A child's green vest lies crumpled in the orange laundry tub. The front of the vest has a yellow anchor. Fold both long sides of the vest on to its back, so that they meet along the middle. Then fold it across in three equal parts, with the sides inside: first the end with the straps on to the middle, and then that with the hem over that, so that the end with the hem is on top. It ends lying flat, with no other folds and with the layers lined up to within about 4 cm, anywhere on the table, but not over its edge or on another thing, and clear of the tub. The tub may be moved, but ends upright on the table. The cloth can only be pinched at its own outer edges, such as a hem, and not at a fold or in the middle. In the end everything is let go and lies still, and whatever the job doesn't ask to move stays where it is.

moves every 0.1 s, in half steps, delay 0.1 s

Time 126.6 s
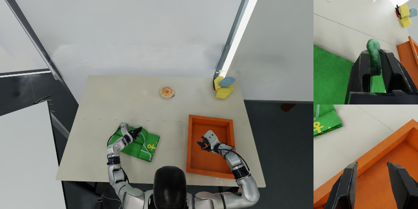C557 R560739353446561558573500568036e596710280 L479761379559532574566427479012e451743302

L484506505500500502525
L482500505500500502518
L482494505
L503494478
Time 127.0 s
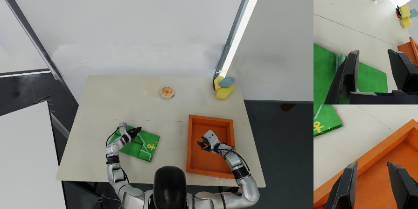C557 R560739353446561558573500568036e596710280 L476762380559532574566427479035e451742302

L523496449
L531486450
L533476448506508508500
L533484440507514516500
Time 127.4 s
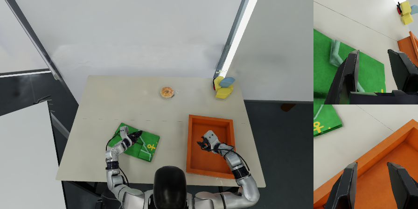C557 R560739353446561558573500568036e596710280 L479762373558534574567429480035e450746297

L531490442505514516500
L527490448507518522500
L521494451506520528500
L517500449506524534500
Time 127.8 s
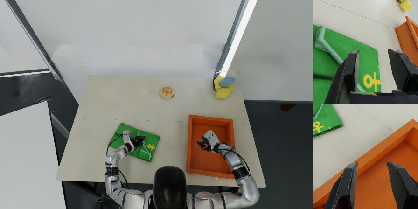C557 R560739353446561558573500568036e596710280 L483760364560538570573437471035e448748291

L517502451506526534500
L513504453504524536500
L511506453504524536500
L509508453504524536500
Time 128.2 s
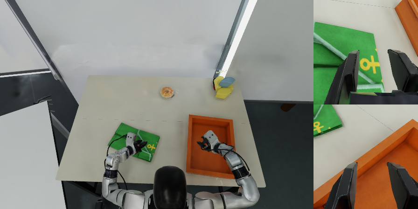C557 R560739353446561558573500568036e596710280 L486759356562547563578455457035e444745289

L511508453504524534500
L509508455504524536500
L507508455504522536500
L508506457504520534500
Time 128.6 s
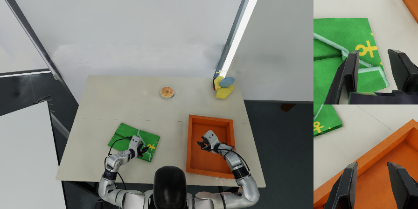C557 R560739353446561558573500568036e596710280 L488760348560558556578473444035e441741289

L508506463504518528500e480466497
L504506470503516524500e478462497
L501506484501508512500
L505504488500506508500
